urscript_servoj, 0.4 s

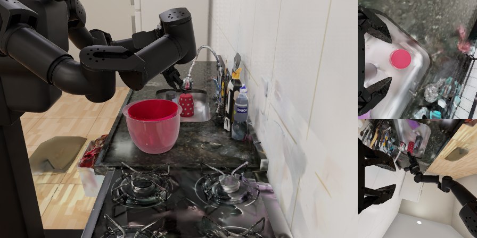R joints -70 -27 57 -86 23 -53 24, 404 154 526, -13 97 -23, -25 19 95, 41. L joints -16 48 12 -70 66 65 27, 460 627 126, 40 26 -88, 55 -83 1, 93. Camera 457 -1094 747, -1 91 -41, 100 1 0
servoj([-1.2213, -0.4752, 0.9973, -1.5008, 0.4071, -0.9280, 0.4207]) # right
rq_move(145) # right
servoj([-0.2878, 0.8460, 0.2083, -1.2230, 1.1552, 1.1345, 0.4700]) # left
rq_move(3) # left

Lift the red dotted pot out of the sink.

servoj([-1.2176, -0.4735, 0.9976, -1.5002, 0.4102, -0.9282, 0.4189]) # right
rq_move(148) # right
servoj([-0.3446, 0.8362, 0.1567, -1.1459, 1.1087, 1.1027, 0.4380]) # left
